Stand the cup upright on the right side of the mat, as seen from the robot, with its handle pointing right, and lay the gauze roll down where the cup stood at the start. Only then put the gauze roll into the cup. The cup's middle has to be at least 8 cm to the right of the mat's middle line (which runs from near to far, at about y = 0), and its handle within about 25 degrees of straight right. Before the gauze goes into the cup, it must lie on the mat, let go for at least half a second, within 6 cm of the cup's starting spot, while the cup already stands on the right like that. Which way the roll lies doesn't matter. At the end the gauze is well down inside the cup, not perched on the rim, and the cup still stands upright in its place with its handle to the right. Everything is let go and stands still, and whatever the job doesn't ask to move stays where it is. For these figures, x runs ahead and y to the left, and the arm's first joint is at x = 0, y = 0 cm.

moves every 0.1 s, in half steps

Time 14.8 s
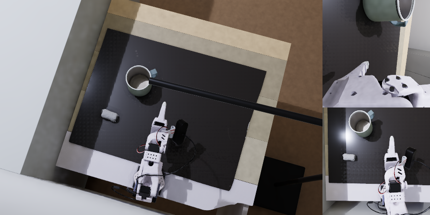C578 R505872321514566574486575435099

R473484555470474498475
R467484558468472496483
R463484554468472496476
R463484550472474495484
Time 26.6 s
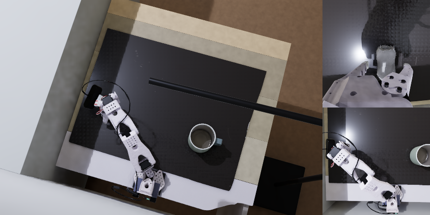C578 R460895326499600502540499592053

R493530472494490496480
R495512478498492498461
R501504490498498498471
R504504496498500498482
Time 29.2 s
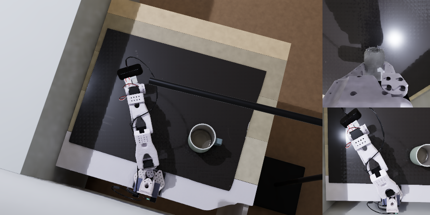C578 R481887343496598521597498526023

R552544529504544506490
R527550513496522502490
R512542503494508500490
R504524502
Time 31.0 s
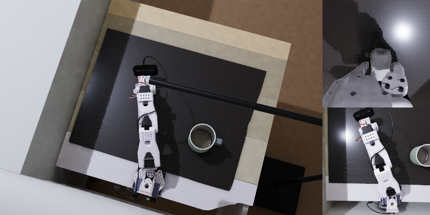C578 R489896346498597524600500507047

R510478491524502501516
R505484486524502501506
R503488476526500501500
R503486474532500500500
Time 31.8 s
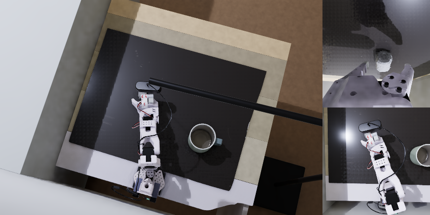C578 R491889337497573568600500504057

R504484464542500500500
R504486468536500500500
R503492482520500501500
R500498492
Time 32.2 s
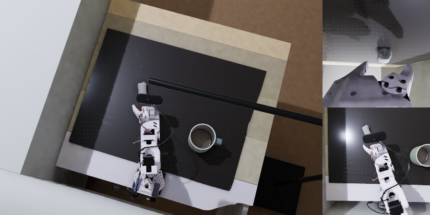C578 R492888333498558581600500503057

hold
hold
hold
hold
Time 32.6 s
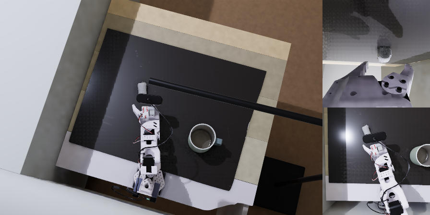C578 R492887333498558582600500503057

hold
hold
hold
R497514524
R497530552
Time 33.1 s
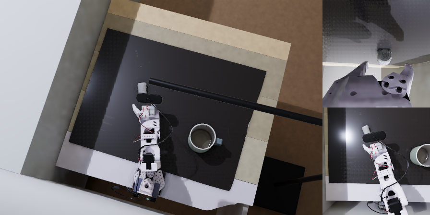C578 R492889335498559581600500503057

R495536566
R493536566500498498500
R480524543502492498476
R469512520502488500476
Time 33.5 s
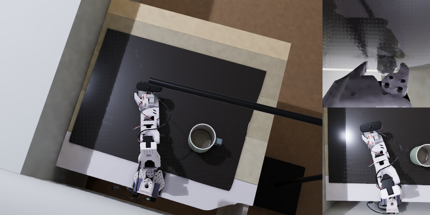C578 R491895345496559581600500504044

R476502507502492500461
R488498505502496500474
R494498504502498500481
R494498504502498500482
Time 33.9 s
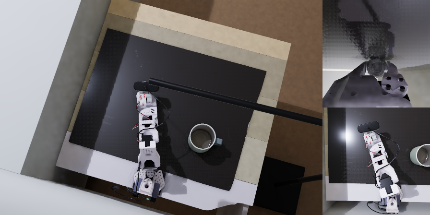C578 R489896345495559581600500507029

R494498504502498500482
R494500502
R496472502
R498446502
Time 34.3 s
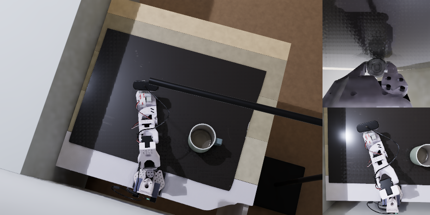C578 R489893346494559581600500507029

R498456502
R498484500
hold
hold
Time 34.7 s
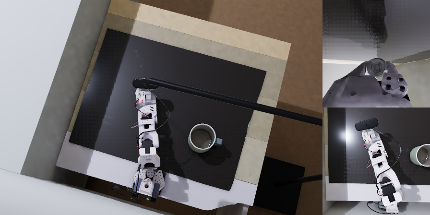C578 R488889346494557582600500507029

R528486491492510500490
R555472485486520499490
R587448477484532501490
R604442467480542501490
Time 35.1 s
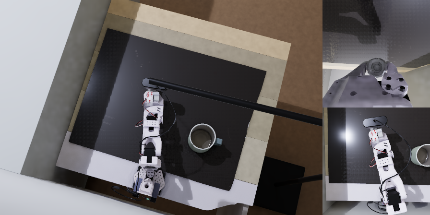C578 R499883341505569573600500493029

R604428461484544503490
R602428455482544503490
R595430445482544505490
R589432439482546507490
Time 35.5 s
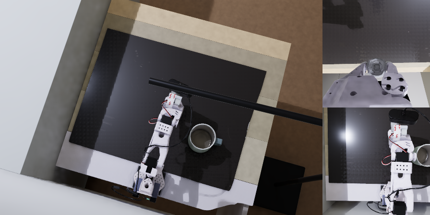C578 R518870331522580556593500464029

R584434426481550511490
R584440416479552513490
R577462400477556517490
R569484392477560521490
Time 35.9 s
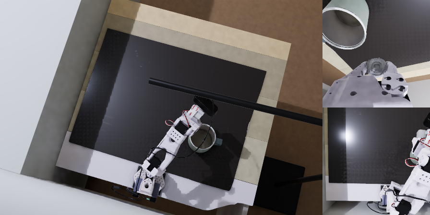C578 R533860313529590532574500433029

R547514403473552527490
R532538420472542536490
R516562455472524539490
R507574484474508537490
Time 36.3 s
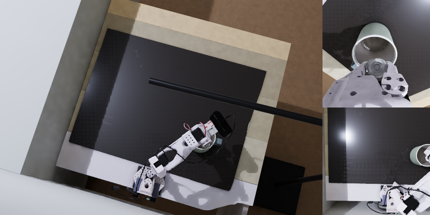C578 R538868301512599508557500418029

R502574496479502529490
R502570496485504523490
R502566496489502517490
R502566496489502517490
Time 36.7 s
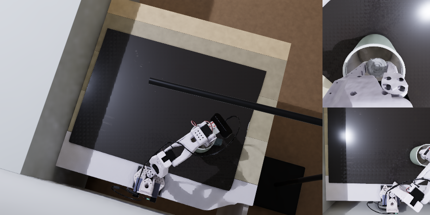C578 R538881301497600498557500418029

R502540496493502510490
R502516496
R502502496
R504502496
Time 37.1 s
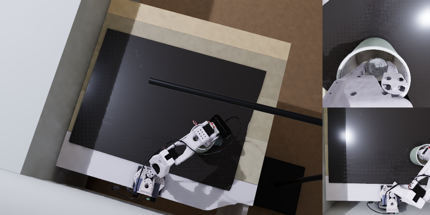C578 R538885300493600495557500418029

R504502498
R504502498
R504502498
hold
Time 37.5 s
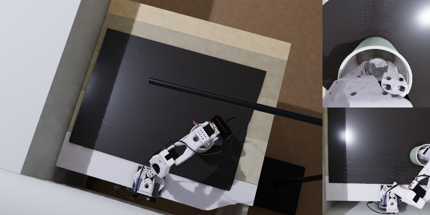C578 R538885300494600496556500417029

hold
hold
hold
R500498498500502500514
R502498496500504500506
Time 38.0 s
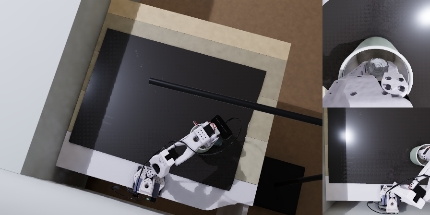C578 R539885300494600496556500417033

R502494496500504500509
R502488496
R502458500506500492500
R498430500509500486500
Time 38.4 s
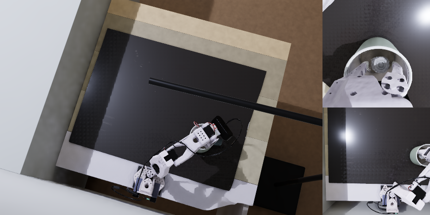C578 R539881299496600497555500416039

R495408512520492469500
R487402521528486459500
R447430551526460469500
R410464579519436481500
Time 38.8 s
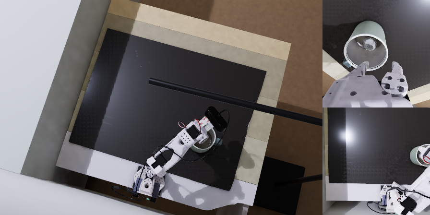C578 R533865306517597516568500427039

R406486571511436489500
R418488550512446491500
R453492524508470496500
R482498509504490498500
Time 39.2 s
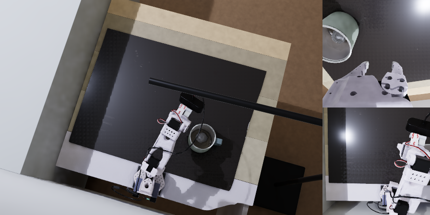C578 R520863314515596525586500449039

R496500502
R496498502
R496498502
R496498502
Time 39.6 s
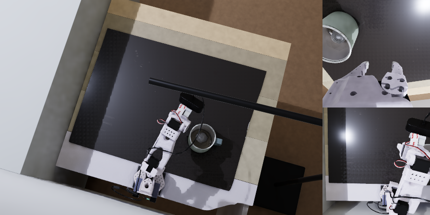C578 R520863314515595526586500450039

hold
hold
hold
hold
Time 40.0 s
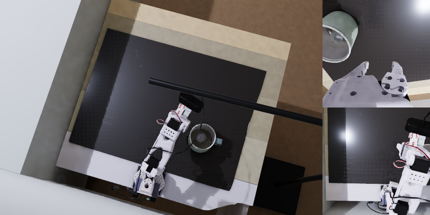C578 R520863314515595526587500450039

hold
hold
hold
hold
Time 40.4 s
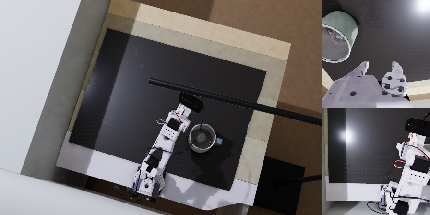C578 R520863314515595526587500450039

hold
hold
hold
hold
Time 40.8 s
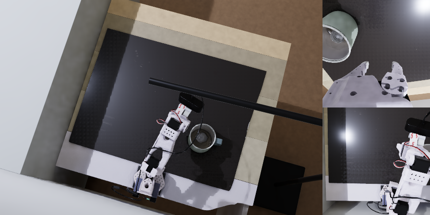C578 R520863314515595526587500450039

hold
hold
hold
hold
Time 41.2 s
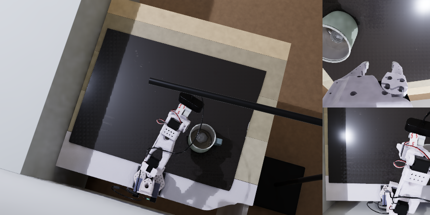C578 R520863314515595526587500450039

done
